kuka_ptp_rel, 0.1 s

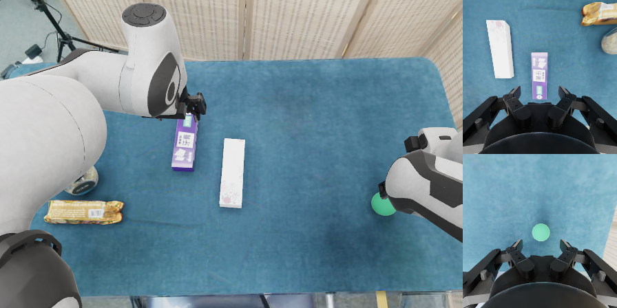R joints -4 1 -13 -146 0 147 -66, 436 -383 127, 0 0 -100, 7 -100 0, 85. L joints -10 21 2 -113 -1 134 128, 602 164 149, -1 0 -100, 0 100 0, 85. Camera 220 5 843, 38 3 -92, 5 -100 -1

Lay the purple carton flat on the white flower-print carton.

R: GRIP(84.5)
L: PTP_REL {A1 0.10, A2 2.05, A3 -0.15, A4 -0.21, A5 -0.06, A6 2.31, A7 0.02}
